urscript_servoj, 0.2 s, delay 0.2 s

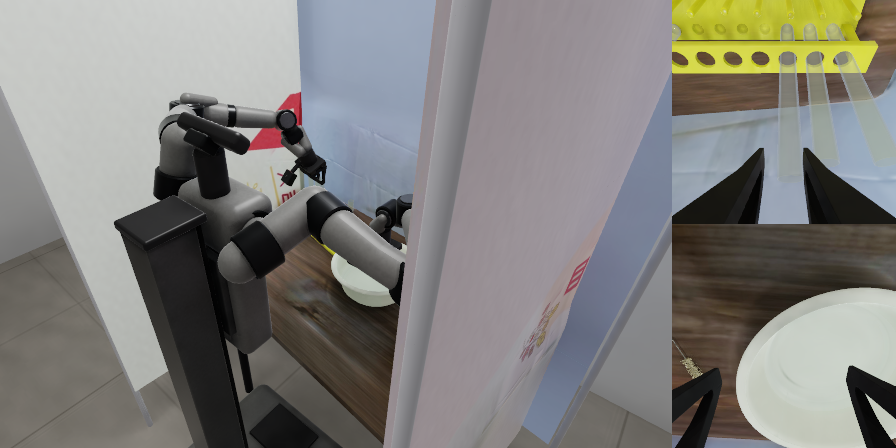R joints -16 82 -15 -142 -21 -47 -85, 307 -193 167, 0 -2 -100, 4 100 -2, 89. L joints -74 52 -68 -91 -76 -50 -22, 511 195 217, 41 -11 -91, 26 97 0, 27. Camera -433 -666 909, 63 53 -56, 64 -77 0
servoj([-0.2861, 1.4393, -0.2642, -2.4828, -0.3687, -0.8119, -1.4892]) # right
rq_move(3) # right
servoj([-1.2920, 0.9118, -1.1950, -1.5856, -1.3226, -0.8730, -0.3835]) # left
rq_move(179) # left

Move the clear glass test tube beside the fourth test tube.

servoj([-1.2805, 0.8810, -1.1783, -1.5468, -1.3445, -0.8842, -0.3681]) # left
rq_move(180) # left
